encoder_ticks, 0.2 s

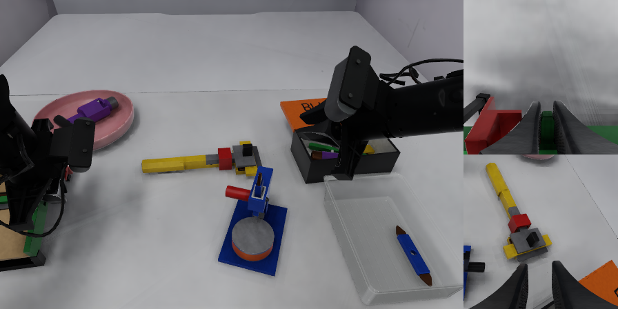R joints 7 95 -40 -79 -34 17, 363 -146 147, 55 62 -55, 83 -35 43, 18. L joints -13 102 -49 9 29 61, 325 234 59, 24 2 -97, -96 -11 -24, 9. Camera -2 -16 427, 74 -4 -67, -5 -100 0
2123,3124,1593,1148,1658,2241,18,1900,3207,1485,2148,2381,2741,9

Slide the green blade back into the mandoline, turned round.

2123,3124,1593,1148,1658,2241,18,1892,3208,1482,2150,2385,2730,0
